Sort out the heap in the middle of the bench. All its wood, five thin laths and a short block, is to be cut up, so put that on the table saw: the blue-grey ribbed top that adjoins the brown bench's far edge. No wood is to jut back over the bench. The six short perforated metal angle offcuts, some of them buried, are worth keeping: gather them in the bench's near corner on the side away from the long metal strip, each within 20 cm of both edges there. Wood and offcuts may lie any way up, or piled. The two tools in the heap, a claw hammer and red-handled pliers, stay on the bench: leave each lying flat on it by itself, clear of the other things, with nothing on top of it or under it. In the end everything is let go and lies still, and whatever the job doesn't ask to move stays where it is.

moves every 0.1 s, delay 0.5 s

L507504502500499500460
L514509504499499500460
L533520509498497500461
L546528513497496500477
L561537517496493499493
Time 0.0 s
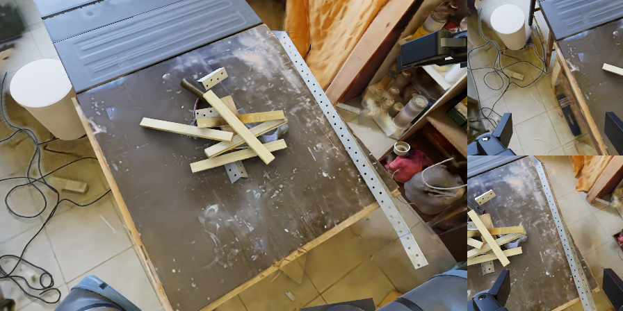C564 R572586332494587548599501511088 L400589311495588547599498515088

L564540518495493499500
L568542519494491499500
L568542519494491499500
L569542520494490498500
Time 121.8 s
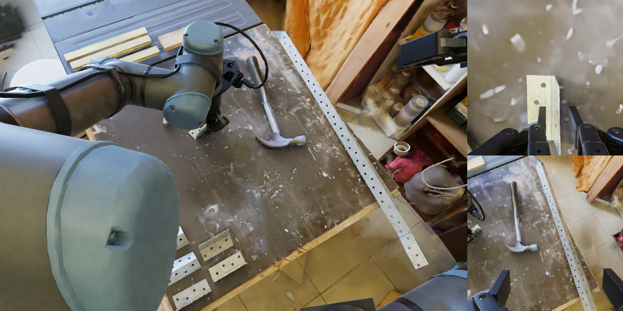C564 R572586332494587548599501511088 L492689363500600500575499433009

L500493499
L500483499
L500475500
L500467501
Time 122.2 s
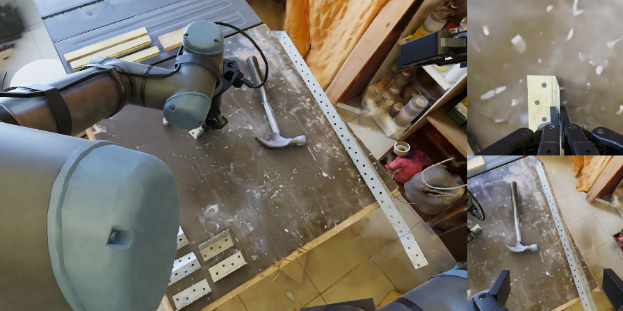C564 R572586332494587548599501511088 L492689363500600500575500433003

L500465501
L500472501
L500481501
L500492501
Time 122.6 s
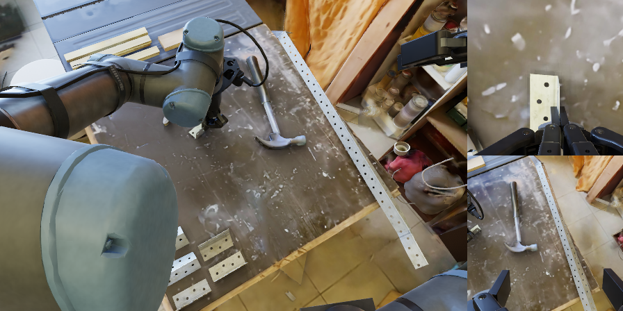C564 R572586332494587548599501511088 L492686363500600499575499433002

L500495501
hold
hold
hold
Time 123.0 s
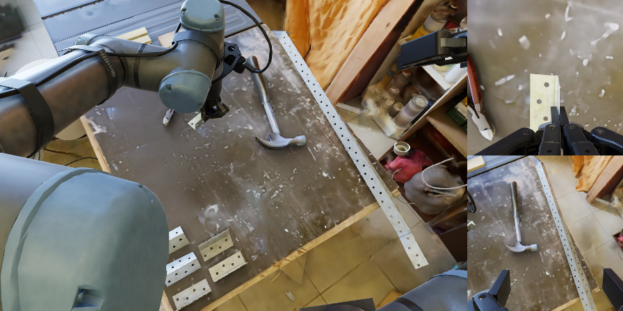C564 R572586332494587548599501511088 L492675363500600499575499433002

hold
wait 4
L500500493
L501500487500501500499
L501500468500503500499
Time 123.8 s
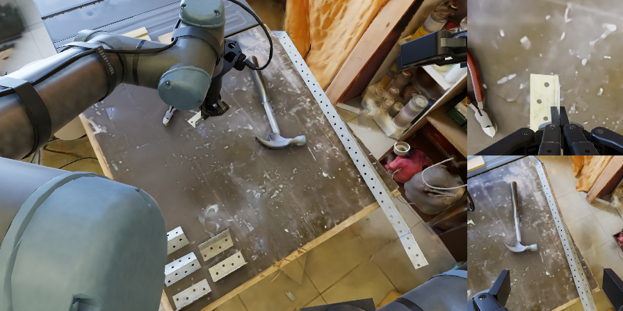C564 R572586332494587548599501511088 L492674363500600500575499433002

L503501455500505500499
L503500437500508500499
L504500430500509500499
L503499424500511500499
L503500424500511500499
L503500424500512500499
L503500424500511500499
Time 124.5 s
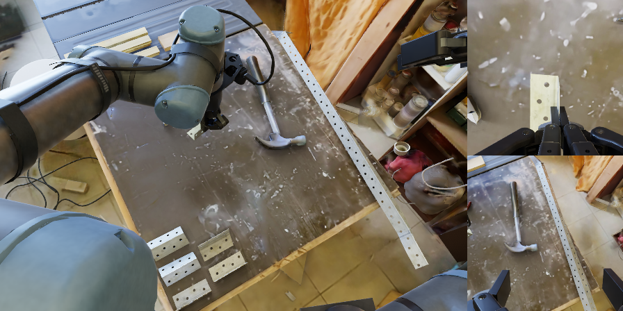C564 R572586332494587548599501511088 L492674348500600500571499430002

L503508431500510500499
L503516438500508500499
L502526458500506500499
L501529473500505500499
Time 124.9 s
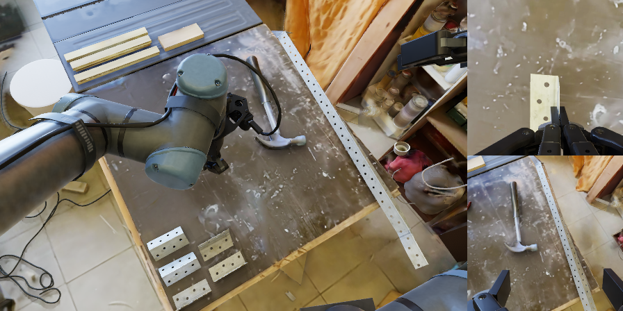C564 R572586332494587548599501511088 L493673325500600500562499422002

L500528489
L500526494
L500520498
L500516498
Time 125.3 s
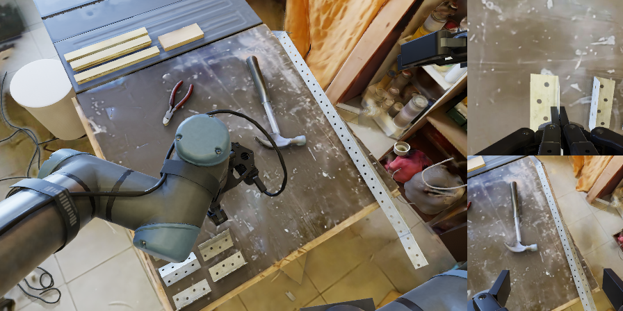C564 R572586332494587548599501511088 L494678299500600500552500414002

L500509498500500500522
L500505498500500500522
L500503498500500500522
L500502498499500501508
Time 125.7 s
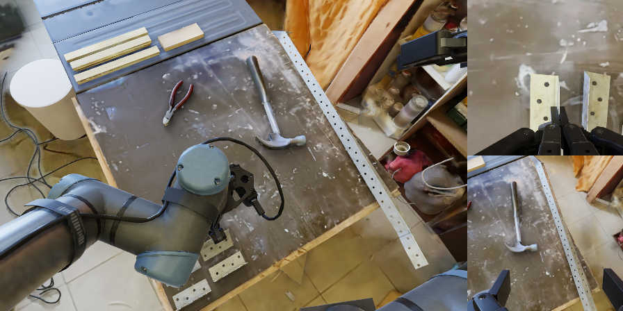C564 R572586332494587548599501511088 L494687297500600500550500413002

L500502498
hold
hold
hold
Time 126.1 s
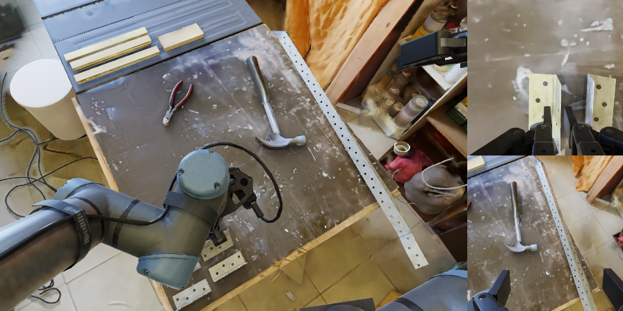C564 R572586332494587548599501511088 L494688297501600500550500413024

hold
L499494500
L499488500
L500469501
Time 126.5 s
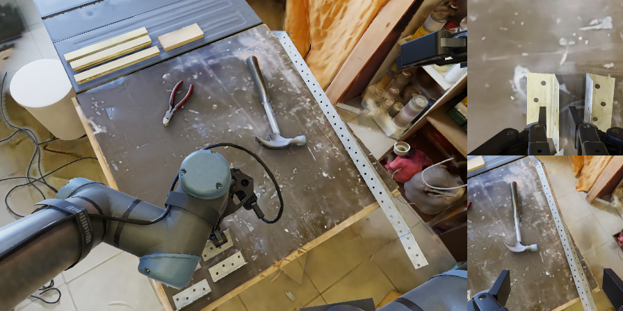C564 R572586332494587548599501511088 L494689296500600500550500413024

L501456502
L501440502501500499540
L500434501501500499540
L500436501501500500540
L500441501500500500540
L500459501500500500537
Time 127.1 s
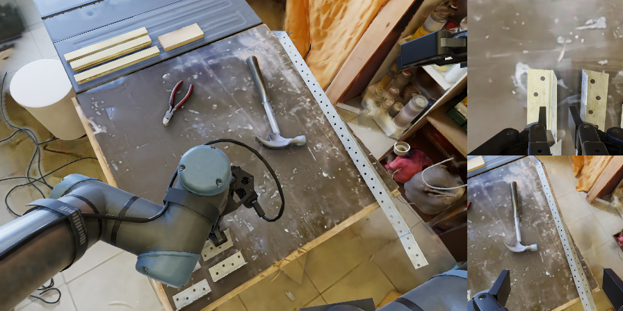C564 R572586332494587548599501511088 L494680296500600499550499413024

L500471501500500500524
L500488501501500500512
L500493501
hold
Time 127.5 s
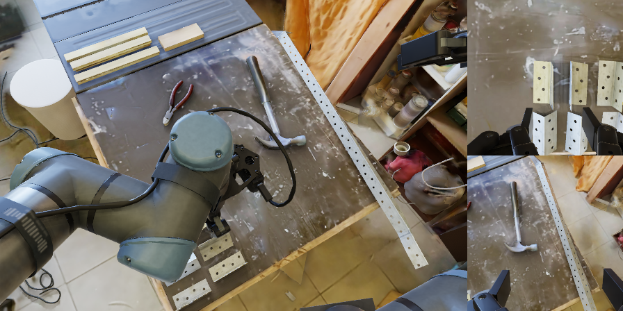C564 R572586332494587548599501511088 L494661296500600499550500413057

hold
hold
hold
hold
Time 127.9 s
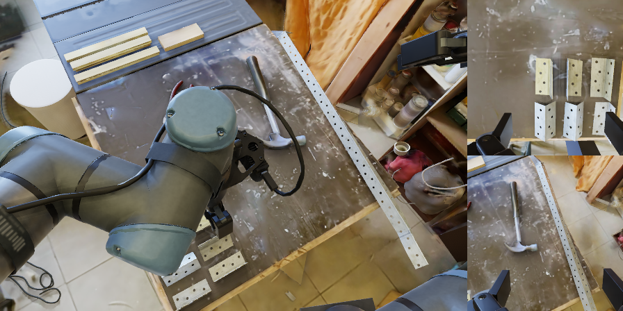C564 R572586332494587548599501511087 L494652296500600500550500413088

hold
hold
hold
hold
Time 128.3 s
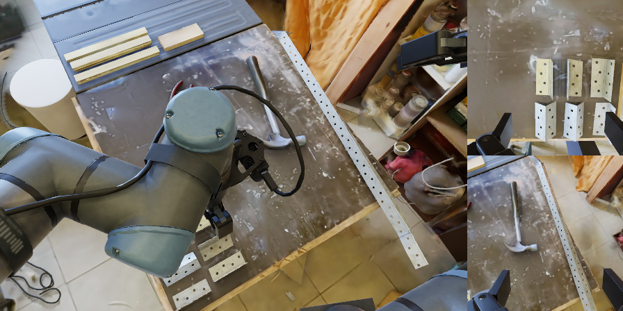C564 R572586332494587548599501511087 L494651296500600500550500413088

hold
hold
hold
hold
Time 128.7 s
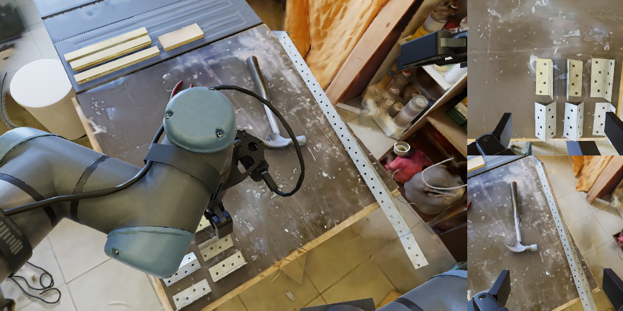C564 R572586332494587548599501511087 L494651296500600500550500413088

done
